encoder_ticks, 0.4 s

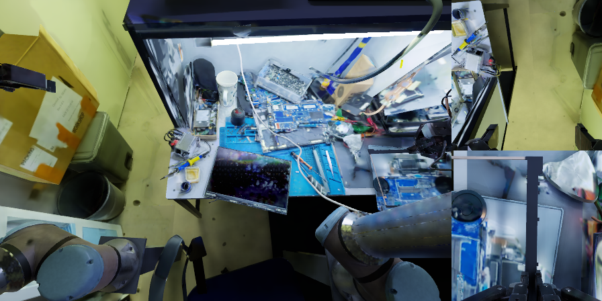R joints 42 -84 122 -131 -88 40, 416 -642 93, 5 -3 -100, 100 6 5, 10. L joints 72 -127 111 -102 -82 -14, 366 448 433, 49 -2 -87, 2 100 -1, 88. Camera 81 14 748, 42 4 -90, 5 -100 -2
2527,1091,3437,560,1042,2499,10,2870,601,3312,893,1113,1886,88

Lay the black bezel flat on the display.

2790,948,3569,592,1032,2253,0,2870,601,3312,893,1113,1886,88
